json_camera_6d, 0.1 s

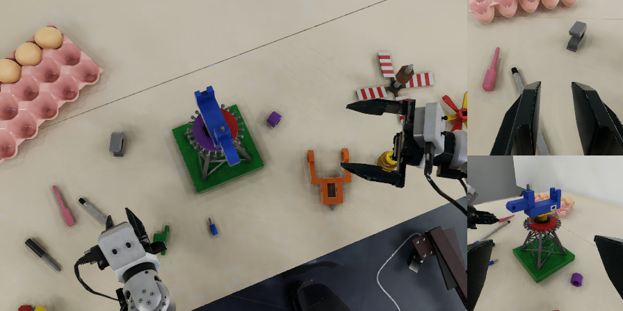R 163 -27 669, -98 -15 9, 17 -94 28, 81. L -180 99 768, -41 -69 60, 90 -42 14, 25. Camera 829, 0 -28 -96
{"right": {"position": [0.163, -0.027, 0.669], "rotation": [-0.048, -0.294, -0.955, 0.166, -0.945, 0.283], "gripper": 0.081}, "left": {"position": [-0.180, 0.099, 0.768], "rotation": [-0.156, -0.594, -0.789, 0.899, -0.416, 0.136], "gripper": 0.025}}

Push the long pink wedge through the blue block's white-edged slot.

{"right": {"position": [0.163, -0.027, 0.669], "rotation": [-0.047, -0.295, -0.954, 0.167, -0.944, 0.284], "gripper": 0.082}, "left": {"position": [-0.213, 0.110, 0.778], "rotation": [-0.200, -0.623, -0.756, 0.886, -0.444, 0.131], "gripper": 0.024}}
